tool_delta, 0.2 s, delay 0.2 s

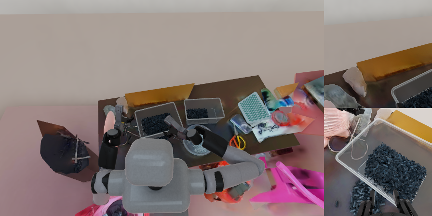R 27 1097 462, -56 70 43, 61 0 79, 37. L -247 1092 568, 10 57 82, 99 2 -13, 70. Camera 1284, 0 87 50, 100 0 0

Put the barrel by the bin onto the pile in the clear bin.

R436475521474489529501
